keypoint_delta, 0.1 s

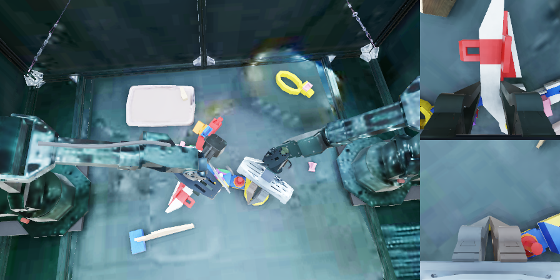R 109 768 122, -32 84 -44, -82 -2 58, 0. L -50 728 163, -1 100 2, -79 -2 61, 24. Camera 795, -1 93 37, 100 1 0

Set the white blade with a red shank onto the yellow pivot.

R502504500504502501504502501 L499506498510501492489500507
